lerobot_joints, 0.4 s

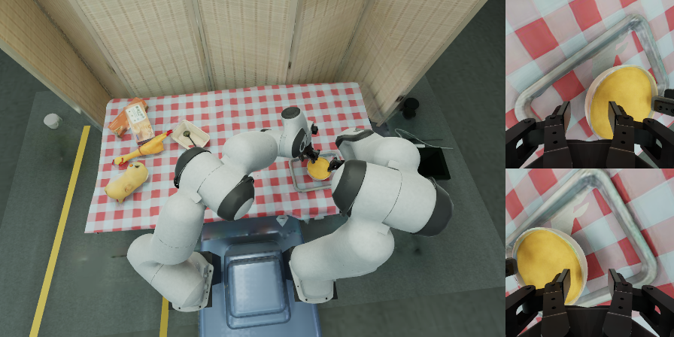R joints 3 5 -30 -151 44 146 -85, 374 -399 70, 13 32 -94, -41 -84 -35, 43. L joints -40 37 -7 -102 -29 142 -41, 439 -283 75, -16 -34 -92, -42 -82 38, 43. Camera -23 -8 1141, 38 -2 -93, -6 -100 0
{"right_j1.pos": 2.8, "right_j2.pos": 5.3, "right_j3.pos": -30.0, "right_j4.pos": -151.2, "right_j5.pos": 43.7, "right_j6.pos": 145.7, "right_j7.pos": -84.9, "right_grip.pos": 51, "left_j1.pos": -40.2, "left_j2.pos": 36.6, "left_j3.pos": -6.8, "left_j4.pos": -101.5, "left_j5.pos": -28.8, "left_j6.pos": 142.3, "left_j7.pos": -40.9, "left_grip.pos": 51}

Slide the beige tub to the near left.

{"right_j1.pos": -1.8, "right_j2.pos": -11.9, "right_j3.pos": -30.9, "right_j4.pos": -153.7, "right_j5.pos": 24.3, "right_j6.pos": 138.6, "right_j7.pos": -68.8, "right_grip.pos": 100, "left_j1.pos": -39.4, "left_j2.pos": 27.4, "left_j3.pos": -5.2, "left_j4.pos": -103.8, "left_j5.pos": -26.7, "left_j6.pos": 134.2, "left_j7.pos": -43.6, "left_grip.pos": 71}
